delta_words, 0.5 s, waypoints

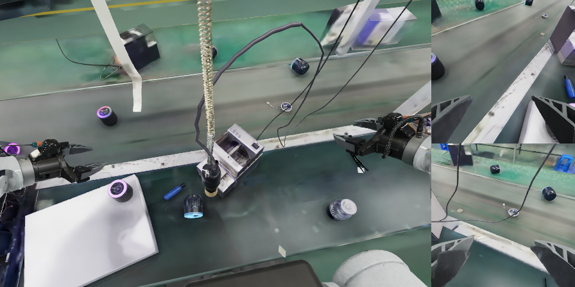R 386 532 335, -43 57 70, 85 -2 53, 79. L -369 595 280, 55 65 53, 74 -9 -67, 78. Camera 726, 0 88 48, 100 0 0

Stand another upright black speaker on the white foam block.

L left 59 down 32 away 153 tipaway 3 ccw 33 tipleft 3 open 1
